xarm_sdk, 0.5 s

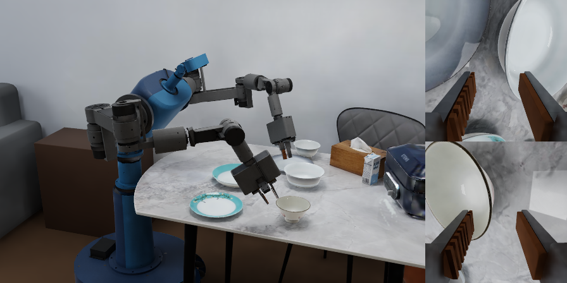R 697 -276 91, 43 25 -87, -76 -42 -50, 30. L 668 121 88, 35 -33 -87, 65 -59 48, 30. Base. Head 0 67. Camera 998 -1647 796, -33 88 -34, 94 35 0
right.set_servo_cartesian([696.6, -275.9, 91.0, -149.9, 0.3, -60.6])
right.set_gripper_position(380)
left.set_servo_cartesian([668.2, 121.1, 87.6, 151.0, 0.4, 47.6])
left.set_gripper_position(377)
base.move(0.0, 0.0, 0.0)
head.move(0.1, 67.0)

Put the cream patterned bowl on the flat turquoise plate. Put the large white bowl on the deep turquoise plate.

right.set_servo_cartesian([696.4, -275.9, 91.1, -149.9, 0.3, -60.6])
left.set_servo_cartesian([675.5, 120.9, 87.6, 151.7, 0.4, 49.6])
left.set_gripper_position(370)
base.move(-0.1, 0.0, 0.0)
head.move(0.0, 67.0)
